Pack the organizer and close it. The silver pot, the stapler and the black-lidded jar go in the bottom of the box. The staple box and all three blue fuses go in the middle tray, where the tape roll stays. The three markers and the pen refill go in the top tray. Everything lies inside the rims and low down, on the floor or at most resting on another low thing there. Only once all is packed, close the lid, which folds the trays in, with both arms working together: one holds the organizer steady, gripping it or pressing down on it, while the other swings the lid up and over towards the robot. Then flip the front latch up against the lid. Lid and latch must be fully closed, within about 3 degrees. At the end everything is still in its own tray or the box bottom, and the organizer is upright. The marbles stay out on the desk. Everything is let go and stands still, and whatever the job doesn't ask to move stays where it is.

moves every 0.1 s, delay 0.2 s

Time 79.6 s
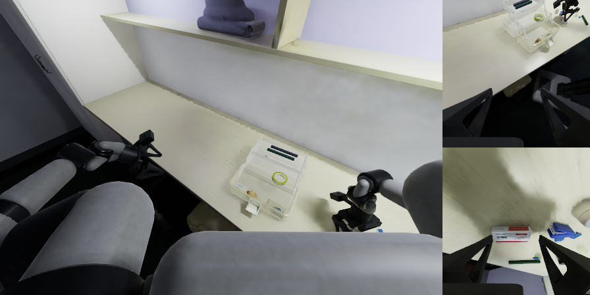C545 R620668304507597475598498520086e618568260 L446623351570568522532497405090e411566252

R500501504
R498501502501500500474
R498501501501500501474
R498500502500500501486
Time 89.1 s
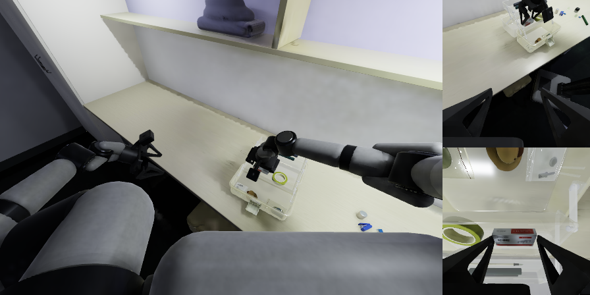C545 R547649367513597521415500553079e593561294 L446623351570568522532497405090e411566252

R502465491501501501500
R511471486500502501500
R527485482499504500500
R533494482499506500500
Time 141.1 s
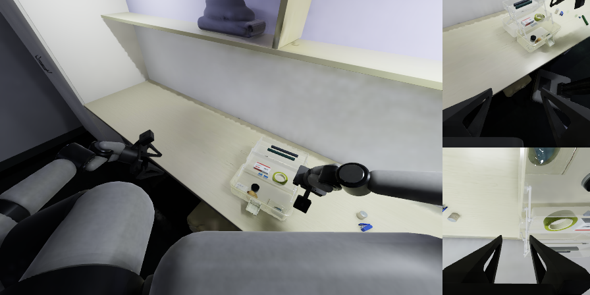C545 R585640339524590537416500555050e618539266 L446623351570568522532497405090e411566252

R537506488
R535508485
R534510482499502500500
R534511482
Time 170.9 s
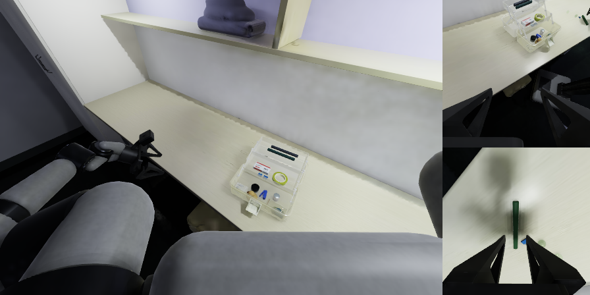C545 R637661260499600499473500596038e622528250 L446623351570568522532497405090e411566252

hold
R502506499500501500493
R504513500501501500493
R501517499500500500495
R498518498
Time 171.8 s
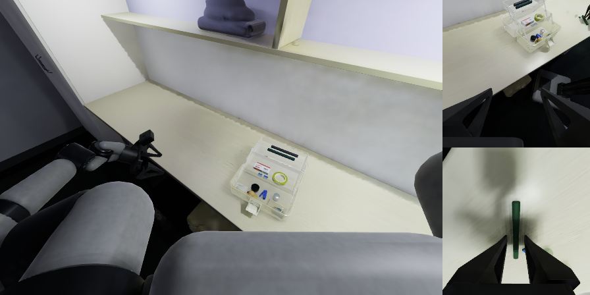C545 R638668260499600500473500596032e622536252 L446623351570568522532497405090e411566252

R500501500500501500475
R500500500500501500475
R501499500500501500488
R501500499500500500495
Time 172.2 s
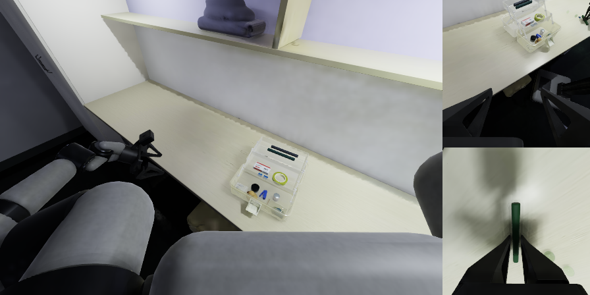C545 R638670260499600500473500596015e622537252 L446623351570568522532497405090e411566252

R501500499500500499495
hold
R499494498
R499488498
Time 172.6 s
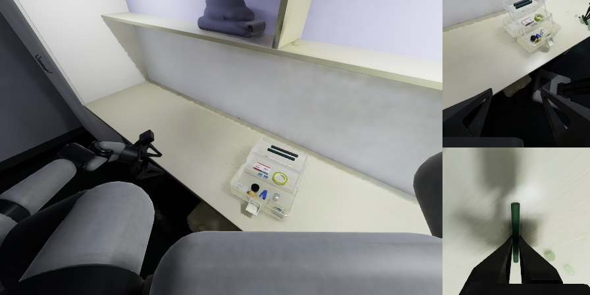C545 R638670260499600500474500596011e622537252 L446623351570568522532497405090e411566252

R498477500
R501468499
R503477500
R502491499
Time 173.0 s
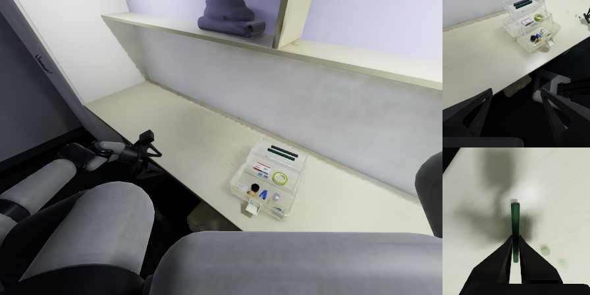C545 R638664260499600501474499597011e622533251 L446623351570568522532497405090e411566252

R497499498
R496500498
R496500498
R496500497
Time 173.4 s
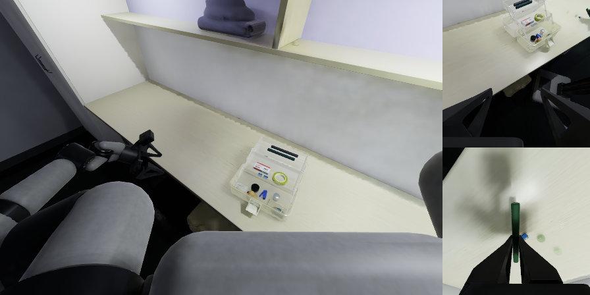C545 R640660261501600502474498597011e622528250 L446623351570568522532497405090e411566252

R496500498
R497500499
hold
hold
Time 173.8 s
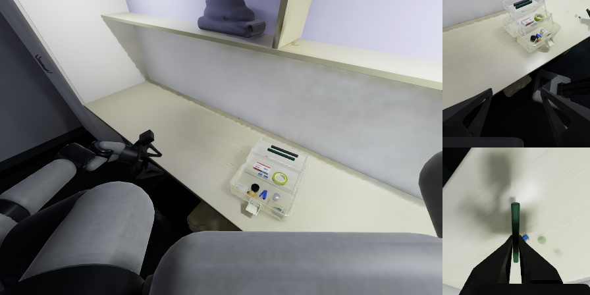C545 R639660261501600501474499597011e622528250 L446623351570568522532497405090e411566252

hold
R493495511500503500490
R486491523500506500490
R483488533502508500490
R488486533502508499490
R490486531502508498490
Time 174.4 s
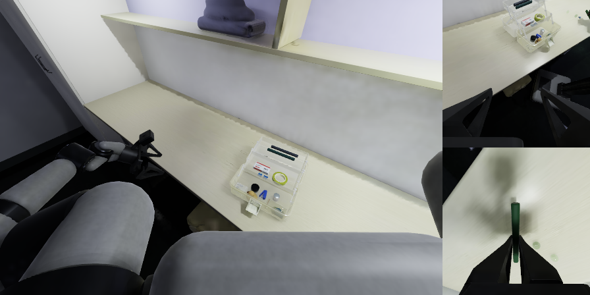C545 R633659264498600499478501598011e621526250 L446623351570568522532497405090e411566252

R488486533502508498490
R487486534502508499490
R487486534502508499490
R487487533502508499490
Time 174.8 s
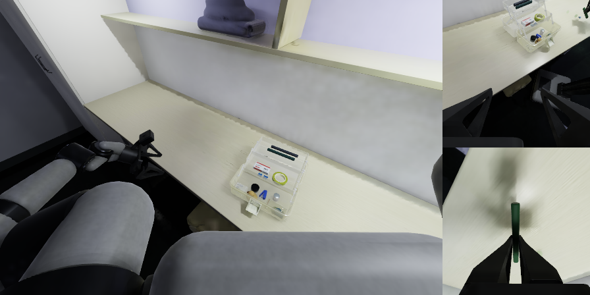C545 R626655276499600500489500599011e621523249 L446623351570568522532497405090e411566252

R486487533501508499490
R484488534501508500490
R483488534502508500490
R484488533502507500490
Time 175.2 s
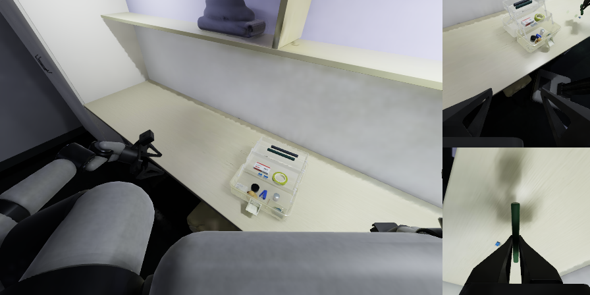C545 R621650287501600500500500600011e620522249 L446623351570568522532497405090e411566252

R483487532502507500490
R484487534502508499490
R483487533501508500490
R482488533501507500490
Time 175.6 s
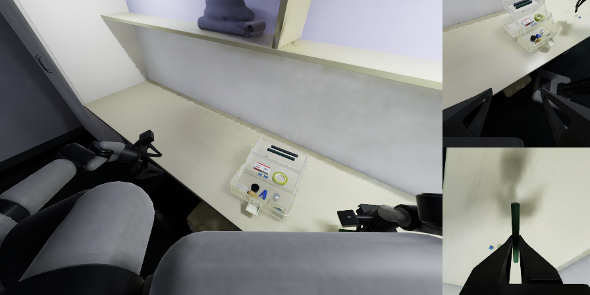C545 R614646300501600502511498599011e621523251 L446623351570568522532497405090e411566252

R482487533502507500490
R481487533502508500490
R482487532501508500490
R481488532501507500490
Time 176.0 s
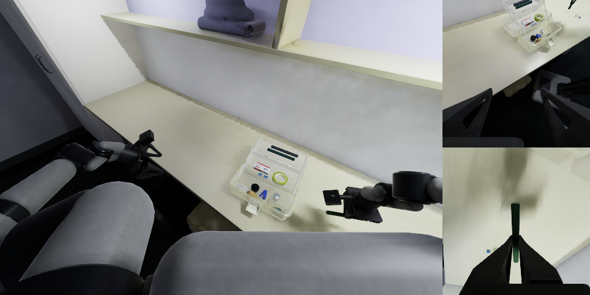C545 R606641313502600503523497597011e621527256 L446623351570568522532497405090e411566252

R481488532502507501490
R482489532502507501490
R484489532501507500490
R485491532501507499490
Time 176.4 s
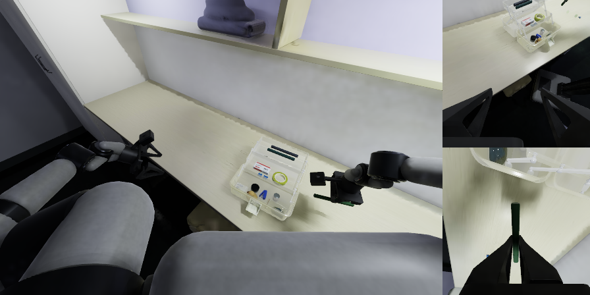C545 R599638324502600504531496595011e620531261 L446623351570568522532497405090e411566252

R484491533501507500490
R483493532500507501490
R484494532501506500490e491521521
R482495532501505500490e489521522
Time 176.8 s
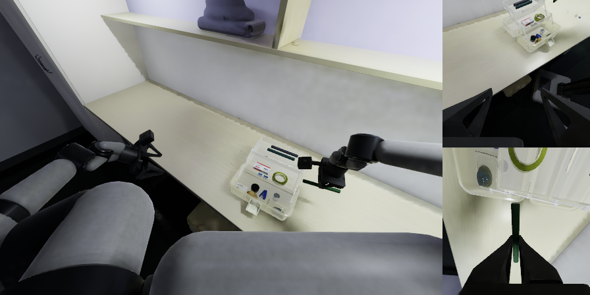C545 R592634338502600504540495591011e617538271 L446623351570568522532497405090e411566252

R482498532501504500490
R483501529499504500490
R483499531500504500490
R482497534501504500490
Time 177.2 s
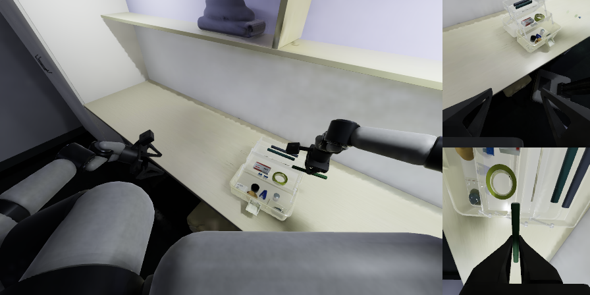C545 R585633349502600505545494589011e613544278 L446623351570568522532497405090e411566252

R482496535502504500490
R482497533501504500490
R483497531500503500490
R490496521
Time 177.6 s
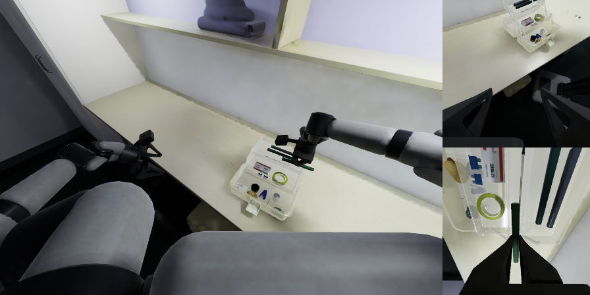C545 R578634361503600505549494587011e605549288 L446623351570568522532497405090e411566252

R492500518501502500490
R494506516501503500490
R495507515501503500490
R494503510
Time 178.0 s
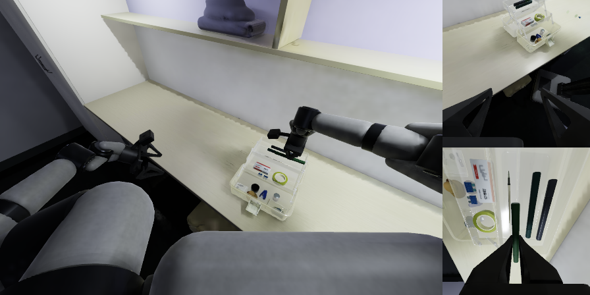C545 R574634369503600505551494586011e598552294 L446623351570568522532497405090e411566252

R499507505
R503509502
R505510501
R503509502
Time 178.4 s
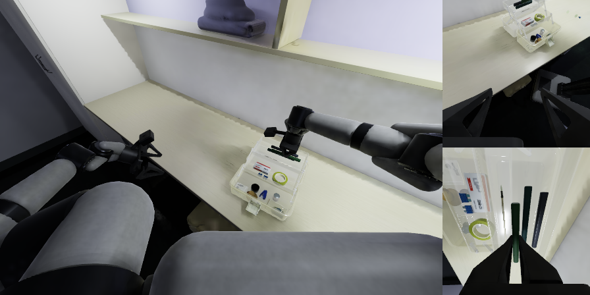C545 R571636373503600506552493585011e594554297 L446623351570568522532497405090e411566252

R503507503
R503507502
R504507502
R505505502
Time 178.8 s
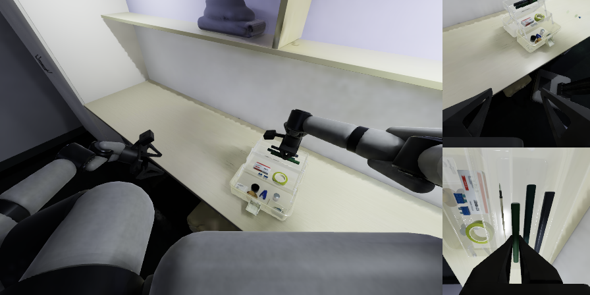C545 R571639373502600505552494585011e593556297 L446623351570568522532497405090e411566252

R505502502500502499514
R504500503501501499510
R504500502501501499508
R504499502
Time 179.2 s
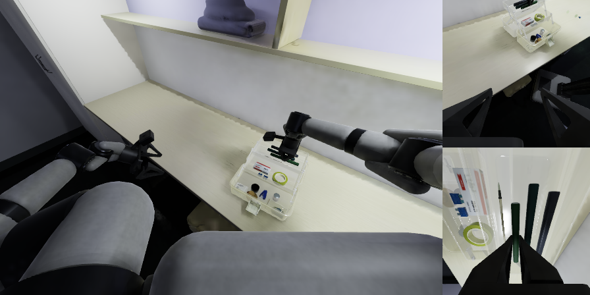C545 R571641373502600505552495585016e592557297 L446623351570568522532497405090e411566252

R505499502
R503499502
R502499501
R502500500
